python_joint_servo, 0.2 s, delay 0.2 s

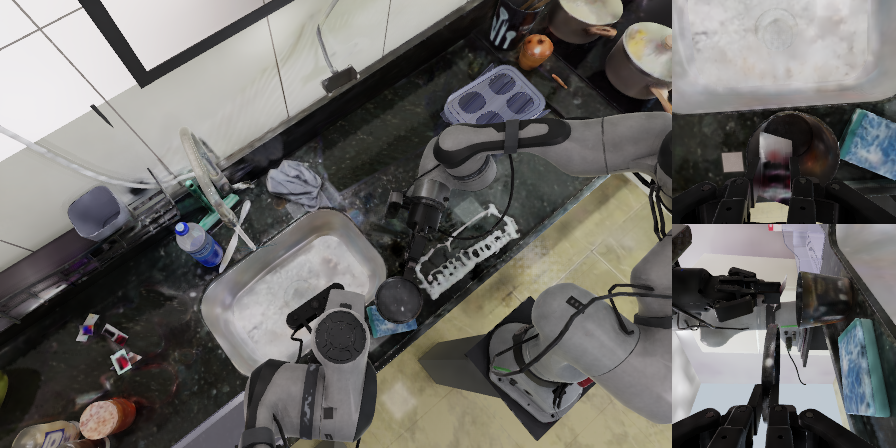R joints 99 -69 -122 -129 1 98 -39, 299 -196 124, -56 82 -3, 2 -3 -100, 10. L joints -27 -9 -20 -156 -6 148 -40, 273 22 125, 0 -1 -100, -6 -100 1, 27. Camera 254 44 1027, 25 -19 -95, -61 -80 0
right.servo_j([1.733, -1.210, -2.134, -2.243, 0.018, 1.706, -0.673])
right.gripper.move(0.010)
left.servo_j([-0.475, -0.161, -0.358, -2.726, -0.100, 2.575, -0.704])
left.gripper.move(0.027)

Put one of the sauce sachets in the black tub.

right.gripper.move(0.000)
left.servo_j([-0.484, -0.133, -0.387, -2.708, -0.093, 2.577, -0.780])
left.gripper.move(0.000)
